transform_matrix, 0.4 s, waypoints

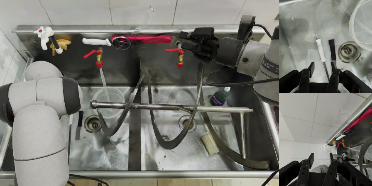R 505 -143 782, 56 79 -26, 0 -31 -95, 45. L 549 431 153, -8 3 -100, -17 -99 -1, 47. Camera 73 3 1250, 47 -1 -88, -1 -100 0
right matrix: 0.829 -0.002 0.559 0.505 -0.532 -0.309 0.788 -0.143 0.171 -0.951 -0.257 0.782; gripper: 0.045
left matrix: 0.982 -0.167 -0.083 0.549 -0.165 -0.986 0.027 0.431 -0.087 -0.013 -0.996 0.153; gripper: 0.047

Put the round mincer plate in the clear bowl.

right matrix: 0.829 -0.002 0.559 0.505 -0.532 -0.309 0.788 -0.143 0.171 -0.951 -0.258 0.782
left matrix: 0.909 -0.402 0.115 0.534 -0.405 -0.914 0.006 0.373 0.102 -0.052 -0.993 0.288
